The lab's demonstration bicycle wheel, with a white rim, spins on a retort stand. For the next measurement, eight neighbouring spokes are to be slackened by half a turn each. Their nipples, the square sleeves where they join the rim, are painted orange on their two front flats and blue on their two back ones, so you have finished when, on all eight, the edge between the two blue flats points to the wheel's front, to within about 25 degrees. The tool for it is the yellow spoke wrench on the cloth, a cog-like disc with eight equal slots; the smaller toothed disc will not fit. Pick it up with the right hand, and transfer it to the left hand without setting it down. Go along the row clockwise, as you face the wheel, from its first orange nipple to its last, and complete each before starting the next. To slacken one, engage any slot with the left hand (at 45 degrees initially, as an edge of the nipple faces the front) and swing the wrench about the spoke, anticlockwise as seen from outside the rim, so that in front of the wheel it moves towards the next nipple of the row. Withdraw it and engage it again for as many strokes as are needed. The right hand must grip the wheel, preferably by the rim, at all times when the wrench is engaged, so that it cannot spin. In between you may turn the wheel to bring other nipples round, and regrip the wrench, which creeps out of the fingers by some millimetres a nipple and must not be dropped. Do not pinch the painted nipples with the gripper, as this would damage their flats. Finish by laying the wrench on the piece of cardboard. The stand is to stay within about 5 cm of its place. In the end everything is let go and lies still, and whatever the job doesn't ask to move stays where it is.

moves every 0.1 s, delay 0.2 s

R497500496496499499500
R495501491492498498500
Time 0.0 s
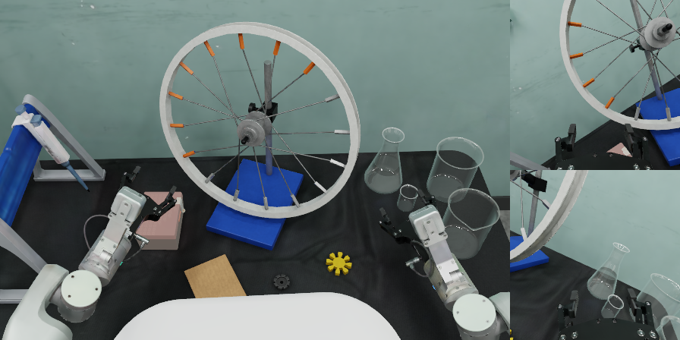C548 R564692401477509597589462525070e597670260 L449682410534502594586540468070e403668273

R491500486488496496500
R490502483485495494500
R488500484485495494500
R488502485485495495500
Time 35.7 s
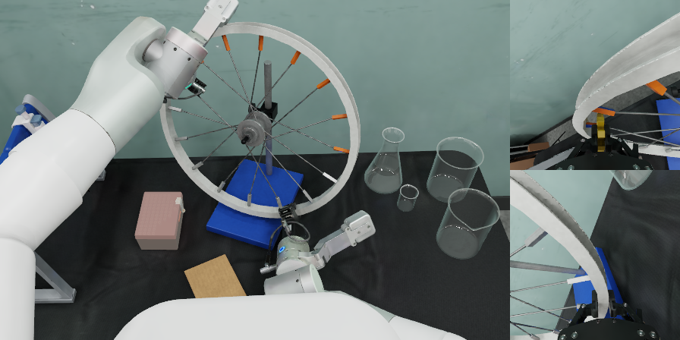C548 R515706409506540591540583461014e569660300 L464647442486570570580549466009e435604325

L500498498505502498492
L500496495510505494492e450502496
L500495492513506493492e446504492
L499495490515507493492
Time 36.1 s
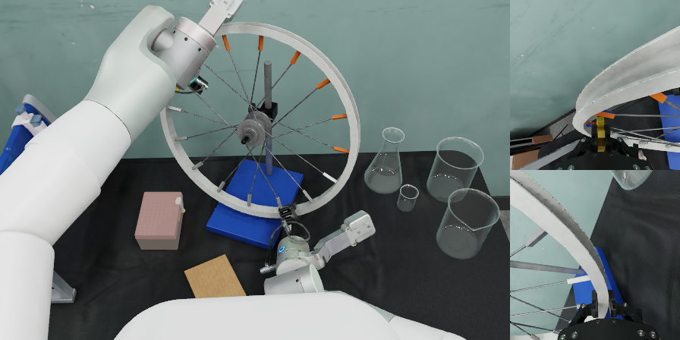C548 R515706409506541591540583461014e569660300 L464646441489566574581549468009e433604324

L499496489515508492492
R503498500499499498490 L497502489514508491492
R506496499498499495490 L495505490513507492492
R509494498498498493490 L494508492513506492492
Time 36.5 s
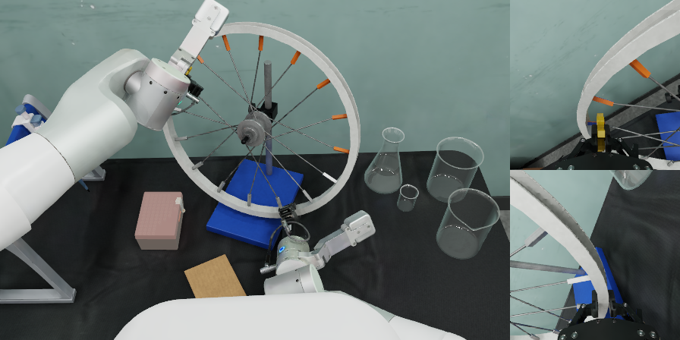C548 R515705409506541591541582460014e570660300 L465643438504547588583548470009e415608318

R510493498497497493490e512494502 L495508494513506492492
R512491498497497492490e514492502 L494511495513506493492
R513490497496498492490 L494512496513506493492
R513489498496497491490 L494514496512506493492
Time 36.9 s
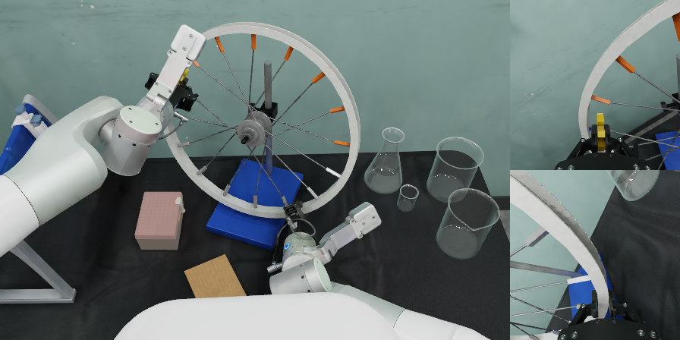C548 R519703409508544590549576458014e574657302 L463643436517526595585544473009e404615313

R513489498496497490490 L494514496512506493492
R512489498497497490490 L494514497513506492492
R512489498497497491490 L493515498513506492492
R510489499497497491490 L493515499513506493492
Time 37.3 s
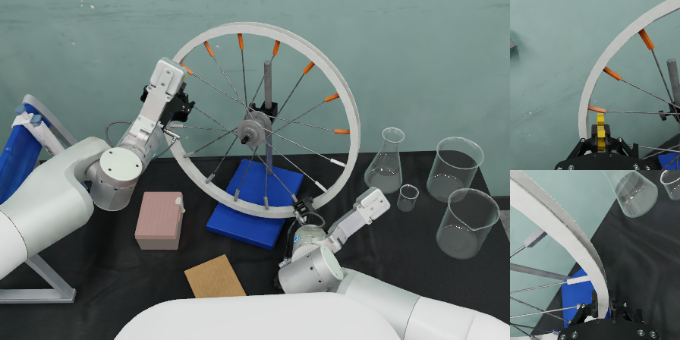C548 R524698408511547588560567456014e579651304 L463645435528503596588540473009e401622310

R509490499497497492490 L495514500512505494492
R505494499498498495490 L497513500506503496492
R504495500498498496490 L498511500507503496492
R504495499498498496490 L498506500510504494492
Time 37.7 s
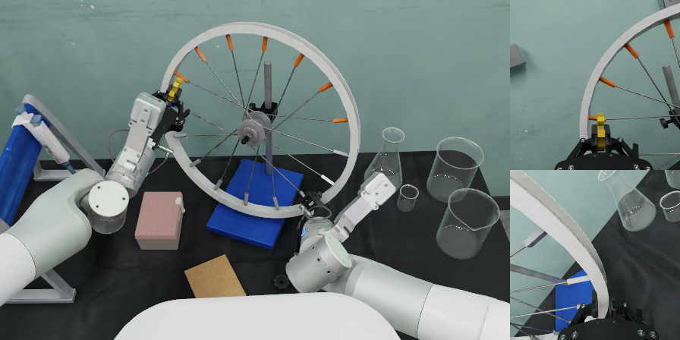C548 R528695407513549586567560456014e582647306 L461649435534485593589537473009e403630309

R503496500499499496490 L497510501507503496492
L498510502509504496492
L498507502513505493492
L498510502507503496492
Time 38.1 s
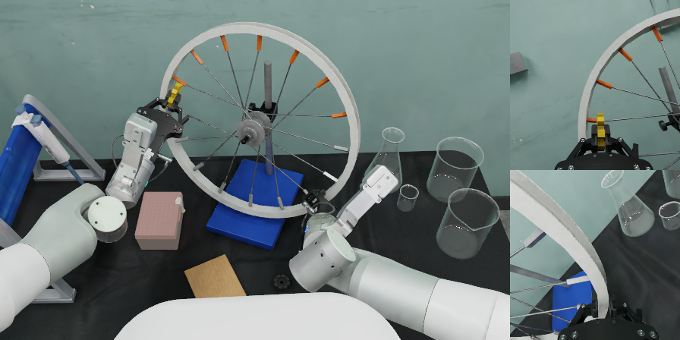C548 R529693407514550586570557456014e583645306 L460649435539469587590534472009e409637311

L499510504504501498492
L499503504507502496492
L500505503504501497492
L499505502
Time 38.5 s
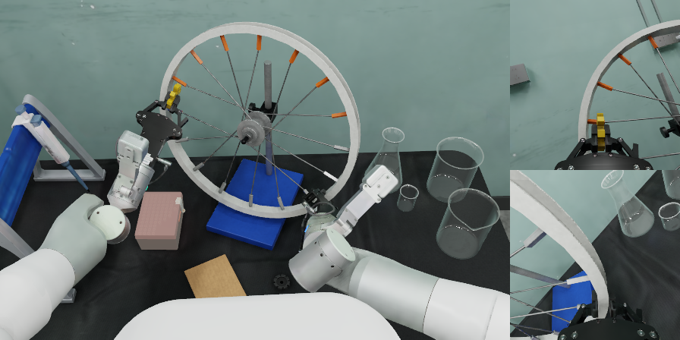C548 R529693407514550586570557456014e583645306 L460651435540456580591532472009e419643314

hold
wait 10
L501500502
L502499505
L505498507
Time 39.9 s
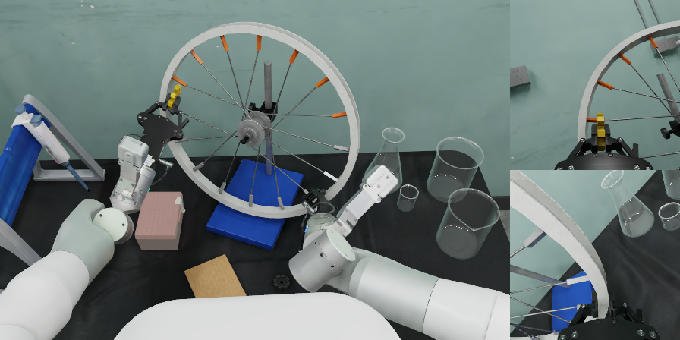C548 R529693407514550586570557456014e583645306 L459652436540456581591531473009e424646315

L505497507
L504495506500500500492
L505495505498499501492
L504496503495498503492
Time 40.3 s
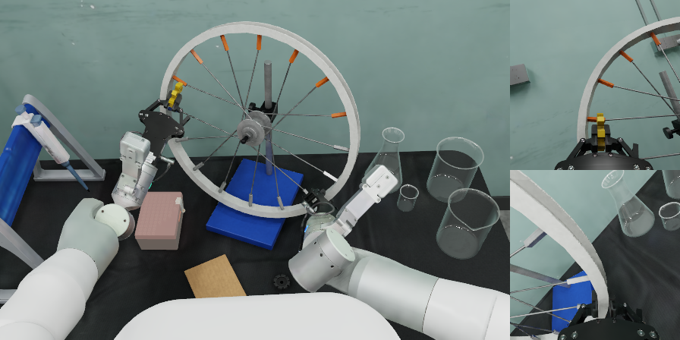C548 R529693407514549586570557456014e583645306 L460652439540456581591531472009e426645315

L503498499492498505492
L503498498488496507492
L503498498485494509492
L503497497484494510492e465475491
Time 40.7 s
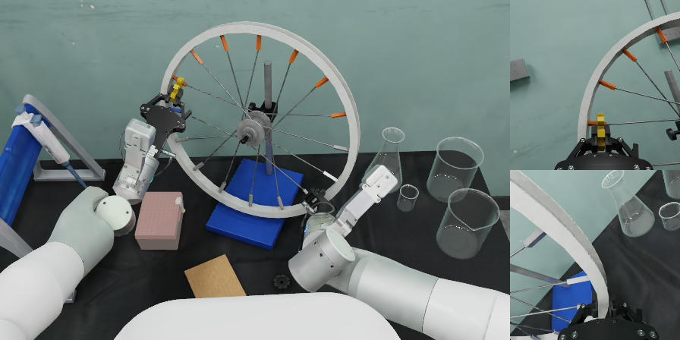C548 R529693407514549586570557456014e583645306 L461651440537468587591533474009e417639314

L503497497483495510492e474478492
L503497498483494508492
L503498498484494508492
L504498498484494509492
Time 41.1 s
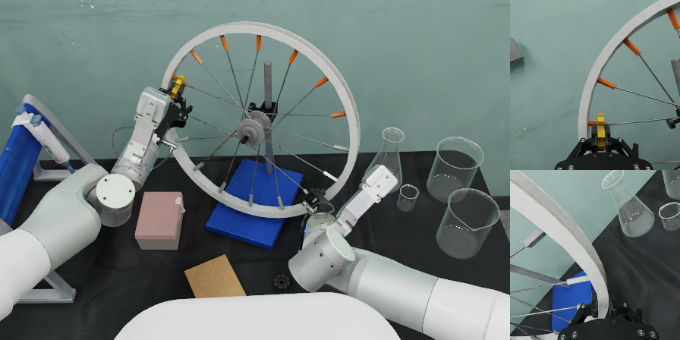C548 R529693407514549586570556456014e583645306 L461649440530494595589537474009e406630312

L504498499484494510492
L504498499484494509492
L504498500484494509492
R500502500 L504498500483494509492
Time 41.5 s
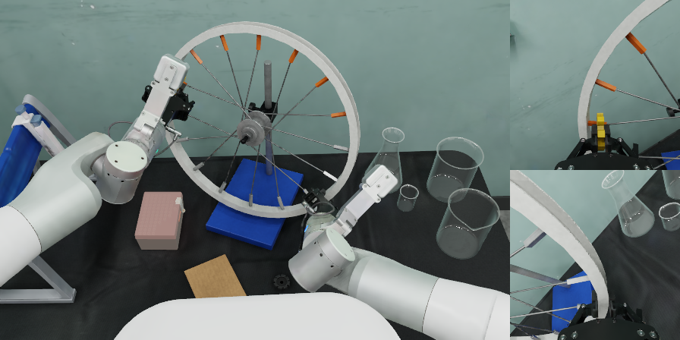C548 R529693407514549586570556456014e583645306 L462648440518523596587542474009e406620313

R500502500 L504498501483494509492
R500502500 L504499501484494509492
R500502500 L504499502484494509492
R500502500 L504500502483493509492
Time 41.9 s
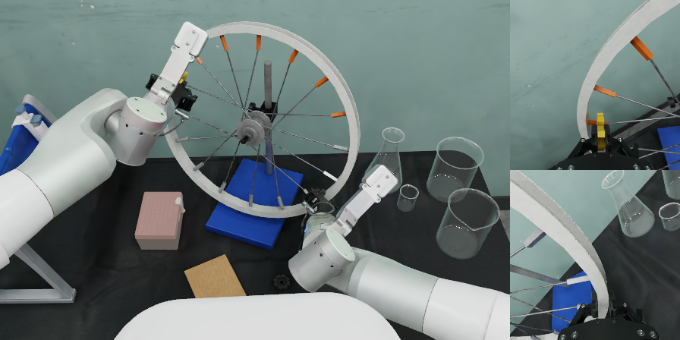C548 R529693407514549586570556456014e583645306 L463647440507544590585545472009e413613318

R500502500 L504500502483493509492
R500502500 L504500502484493510492
R500502500 L504500502484493510492
R500502500 L503501502488495507492
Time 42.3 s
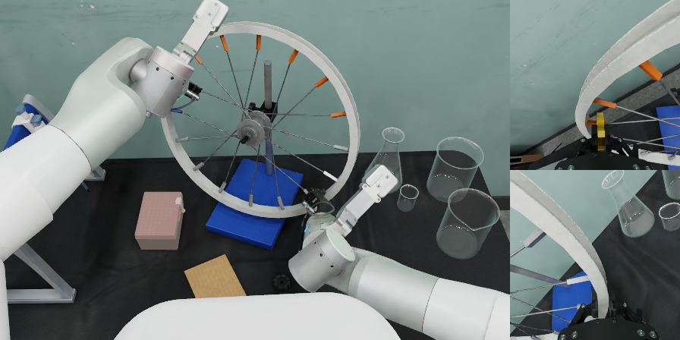C548 R529693407514549586570556456014e583645306 L463647441492564576582548469009e428606323

R499502500 L500499501494497504492
R499502500 L500499501496498503492
R500502500 L500499501496498503492e538497497
R500502500 L500498500499499502492
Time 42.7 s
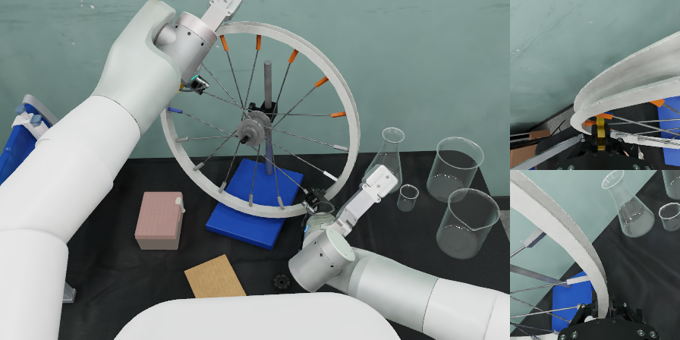C548 R529693407514549586570556456014e583645306 L464648442485573567581548466009e444602325

R499502500 L499498500503501500492
R499502500 L499498499504502498492
R500502500 L499498499504502498492
R500502500 L500496496508504496492
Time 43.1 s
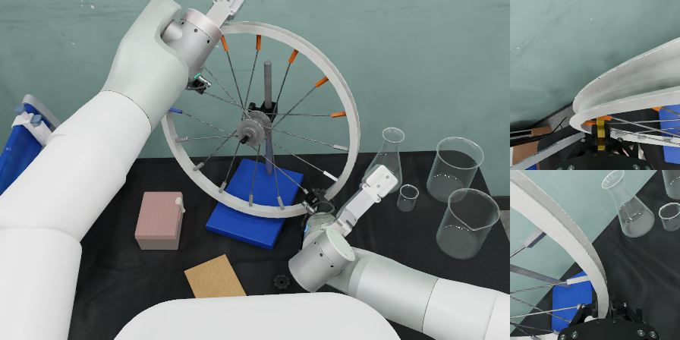C548 R529693407514549586570556456014e583645306 L464647441484572568581549467009e443601325

R499502500 L501495493512506493492
R499502500 L500495490515507491492
R500502500 L500497489516508491492
R500502500 L499502490515508491492e454510484
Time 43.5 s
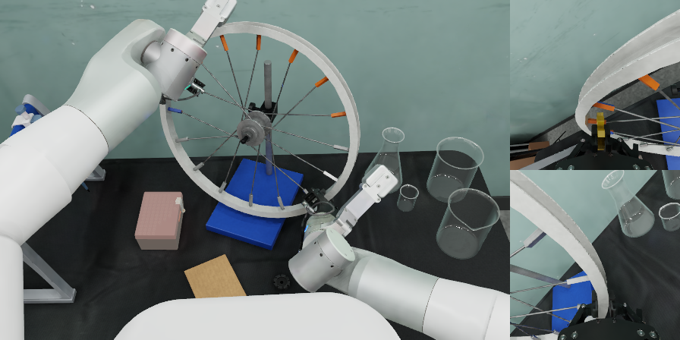C548 R529693407514549586570556456014e583645306 L464644440493560579582549470009e426603322

R499502500 L498503491515507491492e462510484
R499502500 L496506492514507492492
R500502500 L496508494514507492492
R500502500 L496510495514507492492
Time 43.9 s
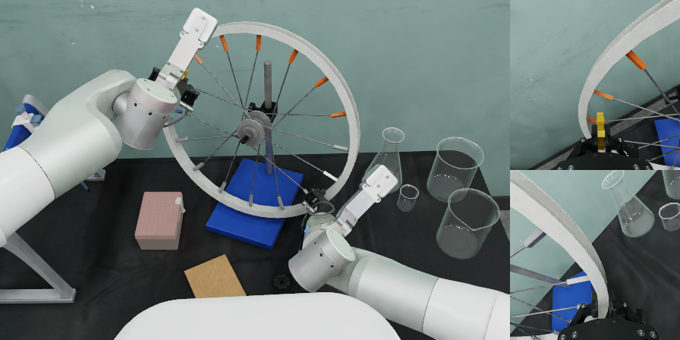C548 R529693407514549586570556456014e583645306 L463644437508541591585545472009e409608316

R499502500 L497510495514507492492
R499502500 L497511495514507492492
R500502500 L496511496514507492492
R500502500 L496513496514507492492
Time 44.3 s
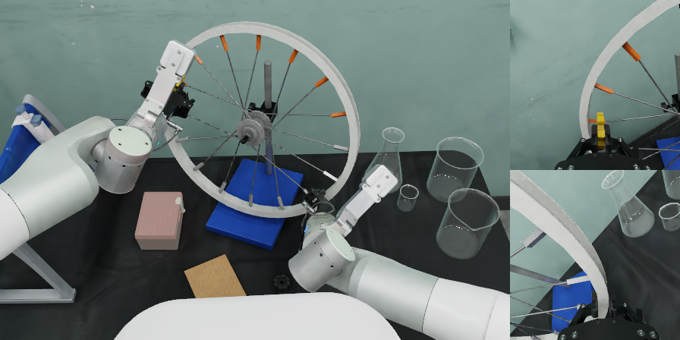C548 R529693407514549586570556456014e583645306 L462645435521518596587542474009e402615311

R499502500 L495512497514506492492
R499502500 L496513498514506492492
R500502500 L498512499514507492492
R500502500 L498513499514507492492
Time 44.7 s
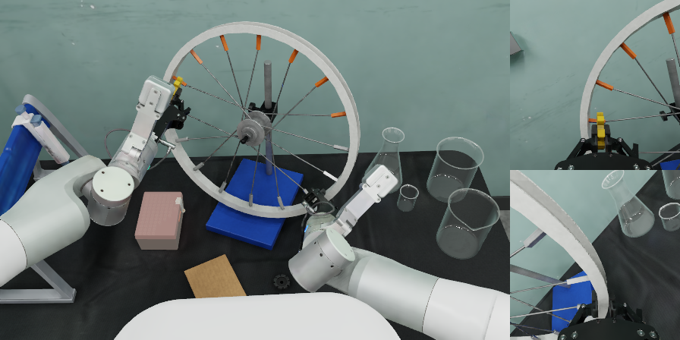C548 R529693407514549586570556456014e583645306 L460647434530493595589538474009e401624310

R499502500 L498511500514506492492
R499502500 L499509500509504495492
R500502500 L500508501509504496492
R500502500 L500503502512506493492
